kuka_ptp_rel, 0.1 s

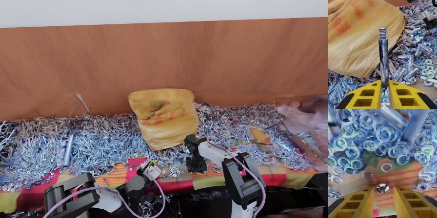R joints 25 112 72 -55 -1 28, 291 -171 327, -9 -2 -100, -5 -100 3, 24. L joints -57 97 21 63 -31 16, 279 40 423, 89 -42 -19, -46 -80 -38, 7. Camera -63 -19 1189, 69 3 -73, 6 -100 1

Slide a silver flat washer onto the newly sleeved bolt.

R: PTP_REL {A1 0.06, A2 0.26, A3 0.13, A4 -0.19, A5 -0.06, A6 0.06}
R: GRIP(25.0)
L: GRIP(0.0)
